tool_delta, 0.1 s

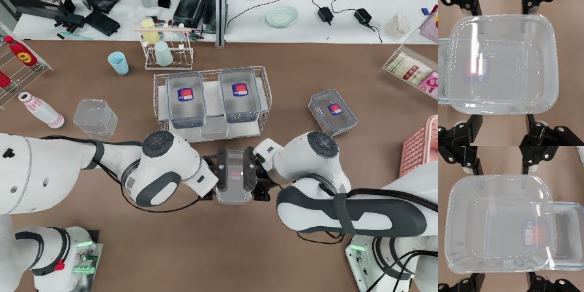R 110 781 199, -33 95 0, 1 1 100, 57. L -18 782 201, 32 95 -2, -2 -1 -100, 59. Camera 909, 0 91 40, 100 0 0

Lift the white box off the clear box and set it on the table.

R529439503499502499499 L497560491502503499499
